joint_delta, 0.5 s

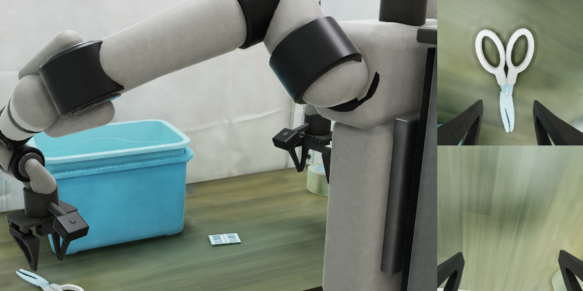R joints -54 73 -74 -141 -6 57 -58, 303 -184 140, -1 0 -100, 100 0 -1, 89. L joints -45 62 -49 -78 -68 -64 -34, 398 379 67, -1 2 -100, -21 98 2, 49. Camera -472 627 539, 78 -56 -29, -58 -81 0

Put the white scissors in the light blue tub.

R497497502502501502495500 L503497503499498500506501
